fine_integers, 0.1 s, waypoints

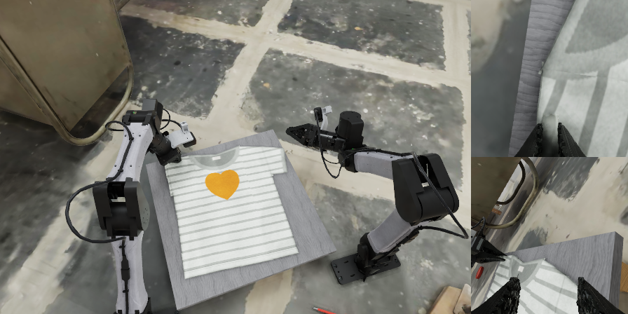R 417 -231 166, 68 69 -25, 27 -55 -79, 43. L 460 148 99, 5 -33 -94, -98 -21 2, 12. Camera -118 107 939, 53 -15 -83, -27 -96 0
41711,-23105,16595,-19283,1497,-9624,4273,46034,14815,9933,22534,-18126,3678,1151

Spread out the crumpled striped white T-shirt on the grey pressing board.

42026,-21561,17843,-20468,-1078,-9240,4316,46027,14863,9869,22559,-18212,3709,0
